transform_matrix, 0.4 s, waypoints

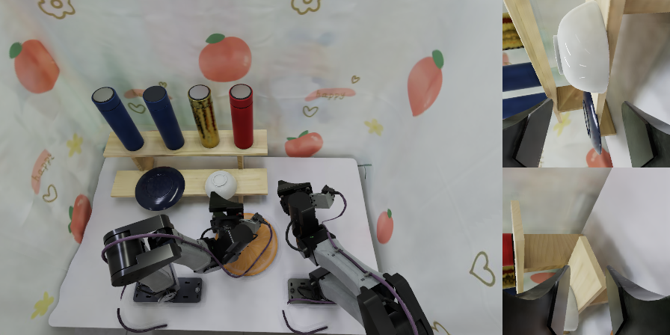R 296 -125 117, 93 0 -36, -34 -35 -87, 39. L 250 96 96, 97 9 -21, -21 1 -98, 77. Camera -126 -29 927, 52 1 -85, 1 -100 -1
right matrix: 0.127 -0.337 0.933 0.296 -0.937 -0.349 0.002 -0.125 0.325 -0.874 -0.360 0.117; gripper: 0.039
left matrix: 0.083 -0.213 0.973 0.250 -0.996 0.010 0.087 0.096 -0.029 -0.977 -0.212 0.096; gripper: 0.077

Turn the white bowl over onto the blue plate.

right matrix: 0.129 -0.338 0.932 0.296 -0.937 -0.350 0.003 -0.125 0.325 -0.874 -0.361 0.116
left matrix: 0.061 -0.219 0.974 0.284 -0.998 0.004 0.063 0.085 -0.018 -0.976 -0.219 0.098; gripper: 0.078
